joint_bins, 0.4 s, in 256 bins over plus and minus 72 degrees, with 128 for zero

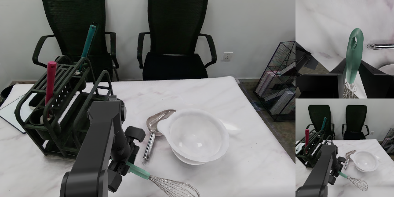R joints -30 76 56 -74 11 -62, 126 151 105, 13 -15 -98, 84 54 3, 18. Camera 36 -80 642, 40 59 -70, 84 -55 1

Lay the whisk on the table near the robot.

134 129 114 136 132 129 37
